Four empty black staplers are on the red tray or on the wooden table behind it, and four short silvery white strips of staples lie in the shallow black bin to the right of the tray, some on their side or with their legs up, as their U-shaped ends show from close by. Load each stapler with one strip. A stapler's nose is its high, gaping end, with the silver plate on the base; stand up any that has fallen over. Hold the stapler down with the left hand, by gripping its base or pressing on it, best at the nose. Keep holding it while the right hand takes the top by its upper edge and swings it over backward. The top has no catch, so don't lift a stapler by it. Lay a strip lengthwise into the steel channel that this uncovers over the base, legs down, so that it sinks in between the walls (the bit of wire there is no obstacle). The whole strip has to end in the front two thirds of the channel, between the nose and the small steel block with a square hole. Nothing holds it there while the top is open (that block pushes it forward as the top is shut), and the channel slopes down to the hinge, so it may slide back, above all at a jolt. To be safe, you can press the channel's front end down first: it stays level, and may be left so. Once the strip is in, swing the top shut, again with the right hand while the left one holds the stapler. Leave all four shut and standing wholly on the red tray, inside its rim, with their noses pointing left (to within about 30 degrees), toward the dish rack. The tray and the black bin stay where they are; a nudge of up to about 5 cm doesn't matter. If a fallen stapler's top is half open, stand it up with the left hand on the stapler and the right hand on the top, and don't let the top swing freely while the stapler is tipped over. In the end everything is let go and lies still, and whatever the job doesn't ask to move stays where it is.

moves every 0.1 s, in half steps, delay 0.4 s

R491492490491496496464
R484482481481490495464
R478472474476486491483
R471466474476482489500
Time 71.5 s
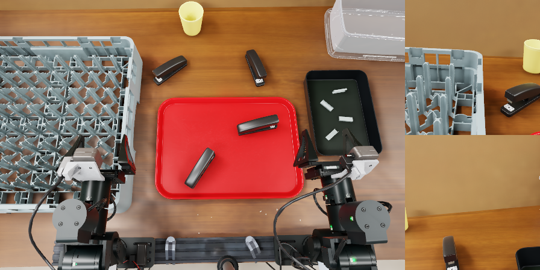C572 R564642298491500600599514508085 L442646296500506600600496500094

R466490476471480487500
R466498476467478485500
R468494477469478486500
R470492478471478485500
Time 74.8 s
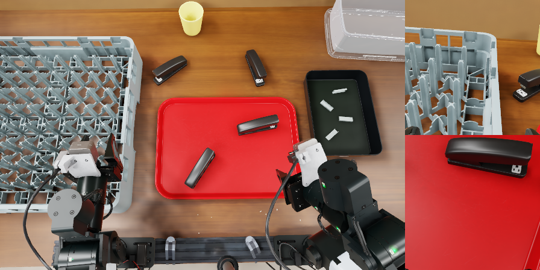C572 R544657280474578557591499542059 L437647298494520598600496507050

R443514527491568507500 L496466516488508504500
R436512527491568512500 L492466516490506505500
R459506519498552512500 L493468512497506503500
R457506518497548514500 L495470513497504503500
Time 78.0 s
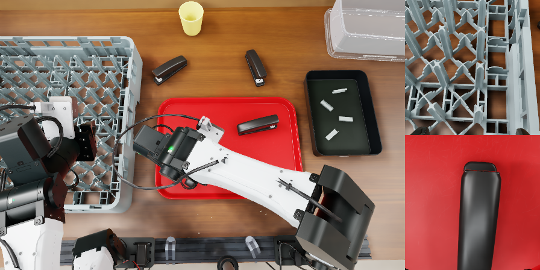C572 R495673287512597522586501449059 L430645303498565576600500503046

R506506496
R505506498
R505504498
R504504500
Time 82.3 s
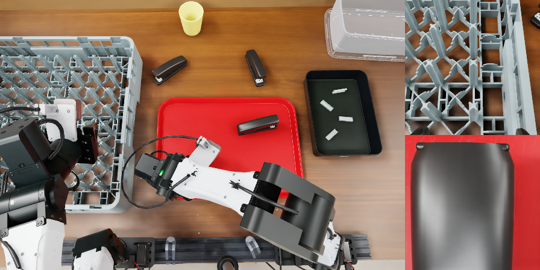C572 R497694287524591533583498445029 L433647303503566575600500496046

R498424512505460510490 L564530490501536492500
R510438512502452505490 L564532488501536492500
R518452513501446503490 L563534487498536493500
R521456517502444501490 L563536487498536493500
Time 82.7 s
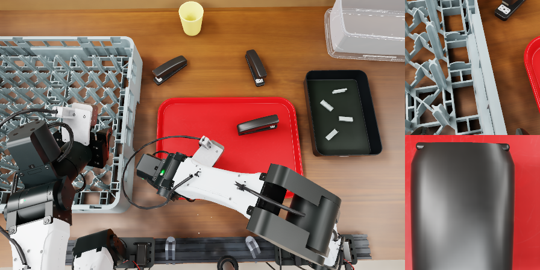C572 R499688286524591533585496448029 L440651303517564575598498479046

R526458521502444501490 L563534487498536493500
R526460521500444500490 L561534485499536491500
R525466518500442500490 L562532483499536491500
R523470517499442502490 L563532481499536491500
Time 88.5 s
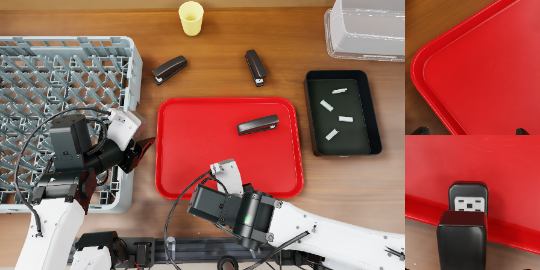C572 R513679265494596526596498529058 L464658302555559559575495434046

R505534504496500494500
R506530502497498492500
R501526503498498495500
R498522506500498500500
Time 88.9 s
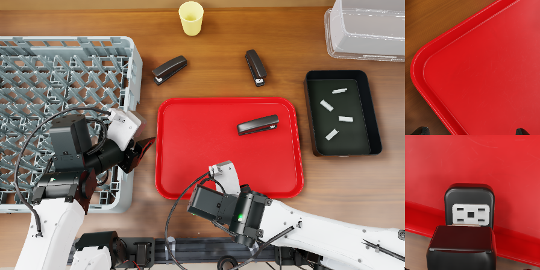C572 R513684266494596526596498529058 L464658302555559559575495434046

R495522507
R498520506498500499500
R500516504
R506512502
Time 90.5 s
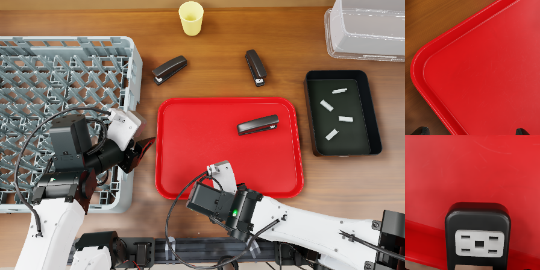C572 R512689267493597525596499529058 L464658302555559559575495434046

R503504499501500498460
R502502501502500501464
R502502501502500501472
R502502501502500501472
R502502501500500500472
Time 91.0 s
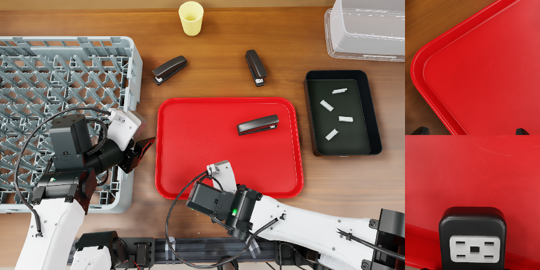C572 R512689267494597525596499529030 L464658302555559559575495434046

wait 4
R495472507503502503490 L506506502499510497500
R489444513504504506490 L510514502497520497500
R482424519505504510490 L515518501498526495500
R474414524505490510490 L519508501506534496500
R474416524502474507490 L525496501511542493500
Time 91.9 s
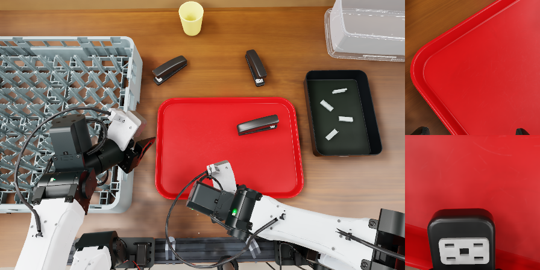C572 R512690267494597525596499529030 L464658302556559558575495434046

R483426523497458501490 L523488502513540494500
R486432527496450499490 L518480509517534496500
R482432536496444500490 L515478512517528496500
R481434544497442503490 L513480511515524495500
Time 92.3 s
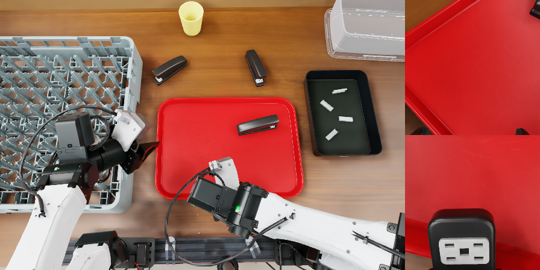C572 R514682269496597524595496532030 L468664300565560546564489424046

R483442551495440502490 L511484511512522496500
R486452553494438500490 L511484511512522496500
R486468553494436498490 L511484511512522496500
R488478553493436497490 L511484511512522496500
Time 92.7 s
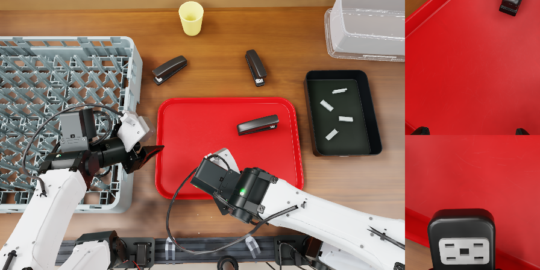C572 R516675274496598517584494554030 L471664299573557537551489415046

R491490552491438496490 L511484511513522494500
R492500555490438498490 L513486511513522494500
R492514544490438498490 L514486509513522494500
R490522537490438498490 L514486509512522496500
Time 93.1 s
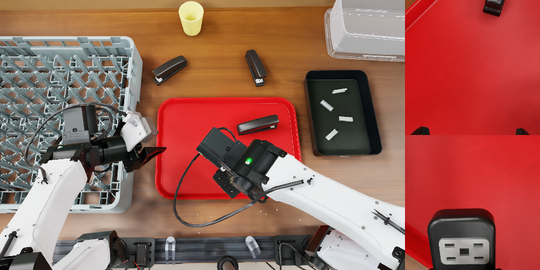C572 R517673282497599512569493573030 L472665299577556531544490411046

R486526531492438499490 L511486511513522494500
R481526533494438500490 L513488511513522494500
R482526530495440502490 L515488510513522494500
R484526524495442502490 L515488510513522494500
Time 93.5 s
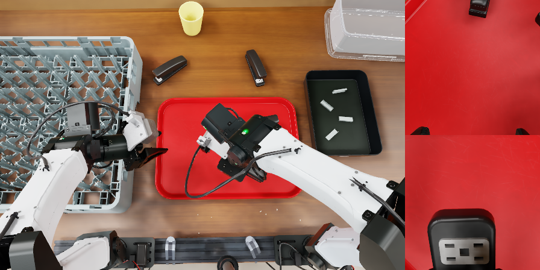C572 R520679288501600503546497589030 L473666299580554525536490407046

R485512518497458503490 L511486511512518496500
R481508521500464504490 L511488511512518496500
R476506525503472508490 L514488509510518495500
R478502524503478508490 L511490511510516495500
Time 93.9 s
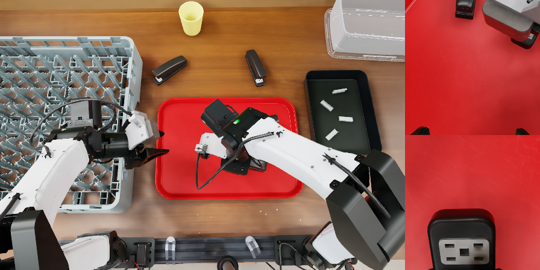C572 R520687291504600498519502598030 L475666298583552519527491404046

R484500515502486505490 L511490511511516493500
R485500511502492505490 L514490509511518493500
R486502510 L514490508511520493500
R492504505 L513490505511520493500
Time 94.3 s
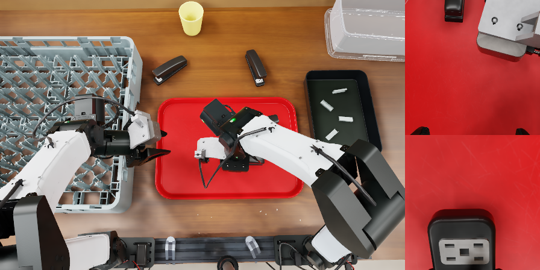C572 R519691293504600498504502600030 L476667298585551514520493402046

R493506502 L511490504513520494500
R496506500 L512490502513520494500
R496508499 L513490501514520492500
R496508499 L512490502514520492500
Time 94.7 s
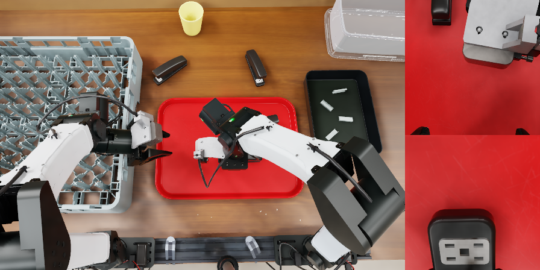C572 R518692294503600499501501600030 L477667297586550507512493401046

R496504499 L511488506513514494500
L507488511513510494500
L506488513508506495500
L504488512506504496500
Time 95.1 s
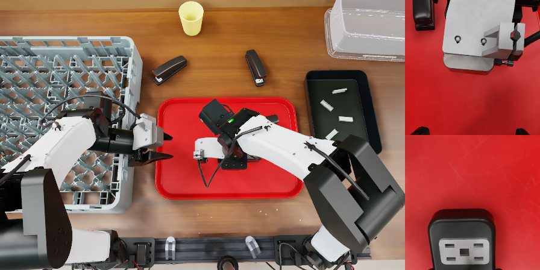C572 R518693295502600500500500600030 L479668295588548500503495400046

L504488512504502495500
L504488512
L503492510
L503496503
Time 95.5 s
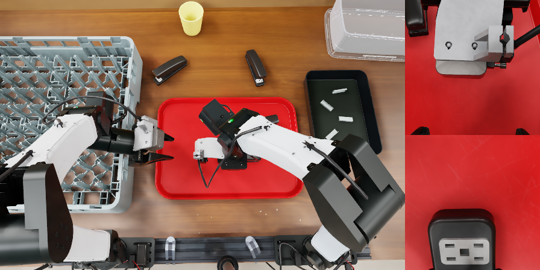C572 R518693295502600500500500600030 L479667295588548499500498400046

hold
hold
hold
hold
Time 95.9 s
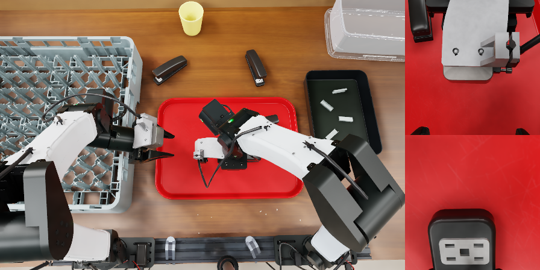C572 R518693295502600500500500600030 L479666296589546499499500400046

R497500501497500501514
R497500501498500499513
R497498503500500500511
R495490507
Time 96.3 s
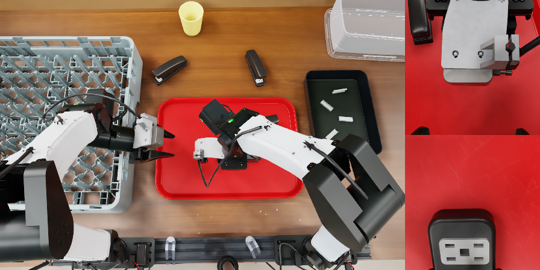C572 R518693294502600499500501600030 L480666296589546499499500400046

R498490506
R498492506
R498492506
R499492504
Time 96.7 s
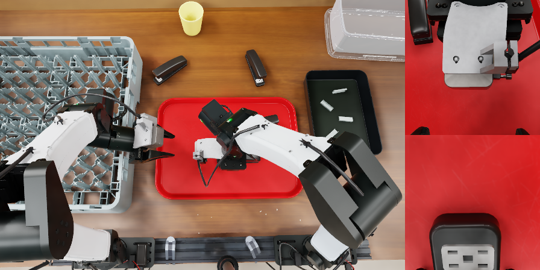C572 R518694294502600497500503600041 L480666296589546499499500400046

R510476502503504503500 L524514488499504502500
R522458500502506507500 L546528475497508501500
R521454501503506508500 L544532468491506501500
R515464499503504520500 L544528468485500501500
R511478493501502532500 L550522480489496502500
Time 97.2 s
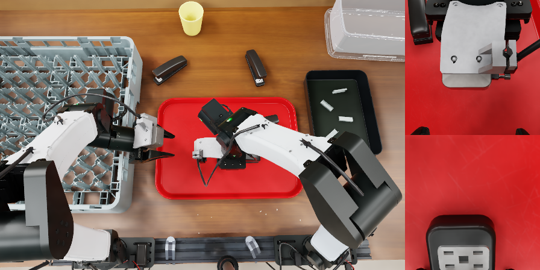C572 R518693294502600498501502600041 L482667297589546498497503400046

R514486486496500539500 L550522480486494503500
R511486483496498544500 L540522479479490505500
R505486481496496545500 L530528482478488507500
R503486480496494545500 L527534485480488507500
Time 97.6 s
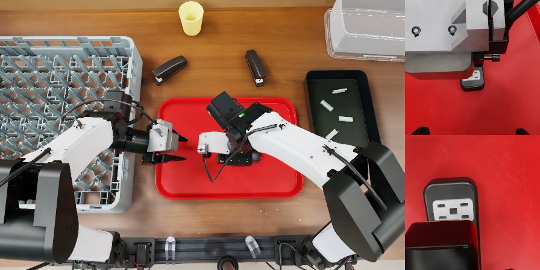C572 R520687296493600501505500600041 L490671295589546495492505400046

R501484479495494547514 L523544485480488507500
R500484478494494549514 L518554486479488509500
R498482478496492550507 L513564488481490510500
R496484477497492548500 L508562490484490509500
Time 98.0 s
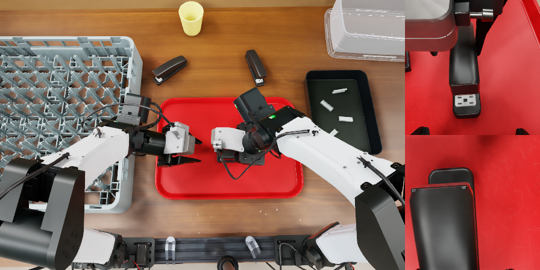C572 R523684297471596502507500600041 L498673294589545495493503400046

R493488474497492537500 L502548490488490508500
R492486476497492537500 L499542491490492509500
R493484478497494537500 L500538494493492506500
R497486480497496535500 L500536496495492507500
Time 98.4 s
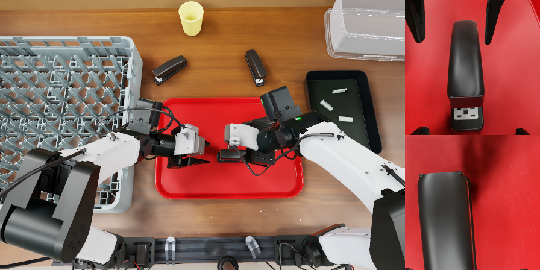C572 R524681297450586503507501600055 L503679295589546496495500400046

R491484478499492532500 L498532493493494506500
R487482478499492530500 L497528492493494506500
R486482480501490530500 L495526496496494505500
R486482480502492529500 L497522497498494506500
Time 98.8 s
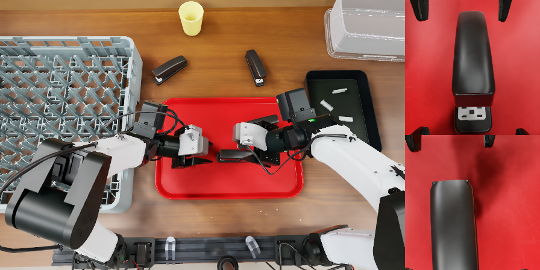C572 R524679297436577502506503600055 L504683296589546498497501400046

R488486481500492523500 L496524494496494505500
R491492479498494516500 L493522491495494507500
R494498481498496512500 L492522488493494506500
R498502482497498507500 L490520488493494506500
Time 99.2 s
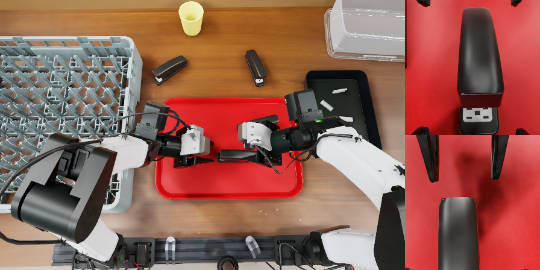C572 R523676296426567501502501600055 L505684297589545499498502400046

R500504483496500505500 L492518488495496507500
R500506483496500505500 L492518488495496507500
R501504487 L492514493496496505500
R500500494 L495508496
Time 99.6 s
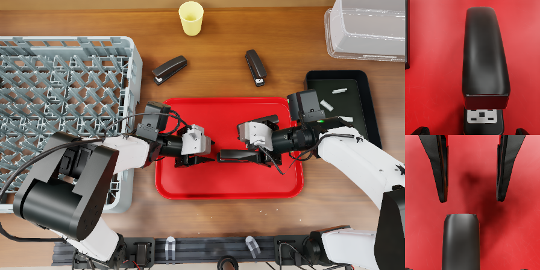C572 R522674296423564500500500600055 L505684297589545499499502400046

L498504499
hold
hold
hold
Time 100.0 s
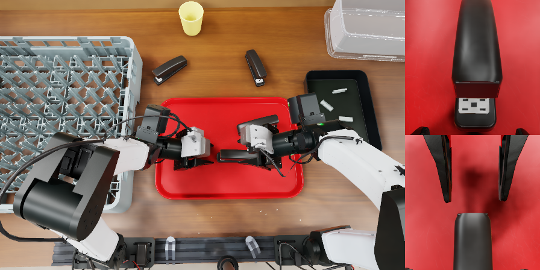C572 R522675294422562499500502600055 L504686296588548500500499400046

hold
R493516495498498499500 L509512493498502499500
R486532492494498498500 L519524488497504501500
R481540488493498497500 L525530484495504502500
R479546488489498496500 L526528488495502502500
R479546488487498495500 L523522496
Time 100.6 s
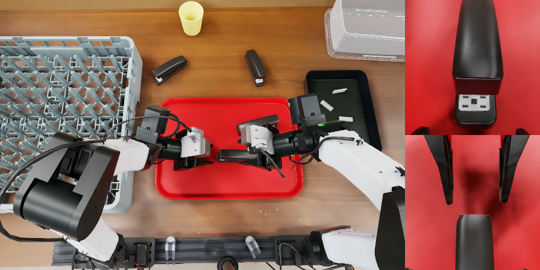C572 R522675294422562500500501600055 L505687296588548501501500400046

R482544491487500495500 L520518499
R487536489487500495500 L511512500
R489534489489502494500 L510508502
R488534491491500495500 L511506506
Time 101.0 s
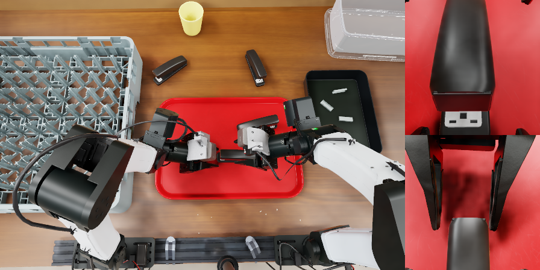C572 R519679295421561500499499600055 L509691294588548498498500400046

R488536491489500494500 L511506504
R491534490489500494500 L511504506
R491530495492502493500 L510504508502500501500
R490528498494502493500 L511506511
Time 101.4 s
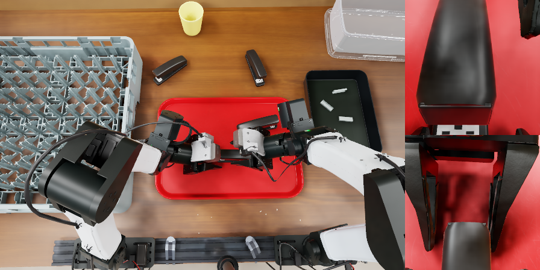C572 R517682295420561500499499600055 L511693294588548498498498400046

R491528501496502494500 L512506513504498501500
R494526498494502493500 L510506514
R497524492492502493500 L506506513
R497522490492502493500 L503506514
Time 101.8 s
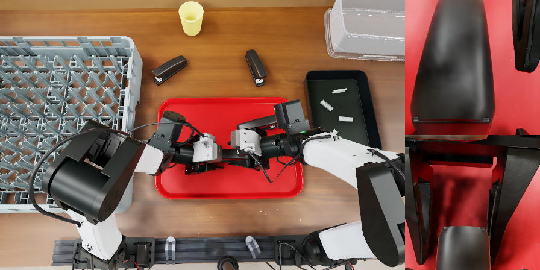C572 R516684296420560500499499600055 L512693294588547497498498400046

R497522490492502493500 L503506514
R499522491492500493500 L503506514
R498520493492500493500 L503506514
R500516496493500495500 L502506511
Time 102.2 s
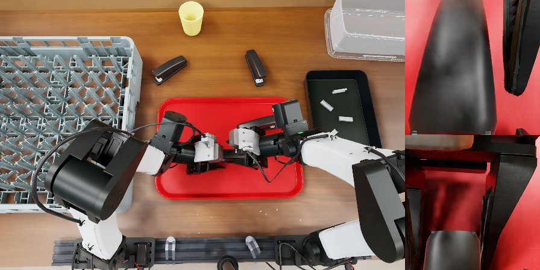C572 R515685296420560501500498600055 L513693294588547497498498400046

R499508497 L501506509
L500506506
L498504506
L497504503
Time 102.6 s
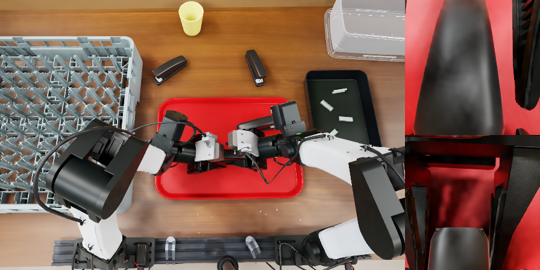C572 R515687295421562499500501600055 L514693295589546498498498400046

R499498504 L497504503
R499498504 L497504503
R499496504 L497504503
R498496506 L497504501
